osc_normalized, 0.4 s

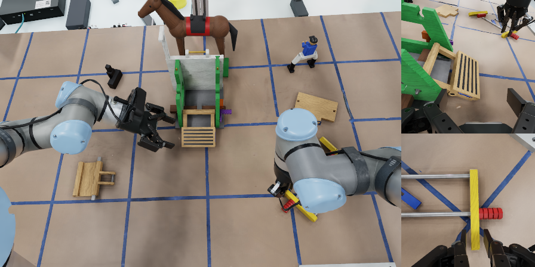R 325 -231 27, -22 -14 -96, -66 75 5, 28. L 493 91 77, -12 -81 -58, -98 0 21, 87. Camera 175 -20 791, 40 4 -91, -2 -100 -5

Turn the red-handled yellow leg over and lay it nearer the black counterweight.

[-0.002, -0.001, -0.011, 0.000, 0.000, 0.000, 0.34, 0.000, 0.000, 0.000, 0.000, 0.000, 0.000, -1.00]
